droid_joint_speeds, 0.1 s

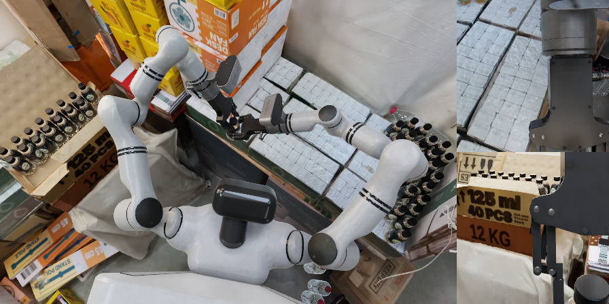R joints 95 50 -175 -90 -171 35 274, 349 58 239, 7 81 -58, 100 -9 0, 45. L joints -87 -64 105 54 70 109 -133, 348 65 295, -6 -47 -88, -99 12 0, 46. Camera -85 -4 1073, 38 7 -92, 19 -98 0

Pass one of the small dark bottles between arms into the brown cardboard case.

[-0.01, -0.01, -0.01, 0.00, -0.01, 0.01, -0.01, 1.00, -0.01, -0.01, 0.01, -0.02, 0.01, 0.01, 0.01, 0.37]
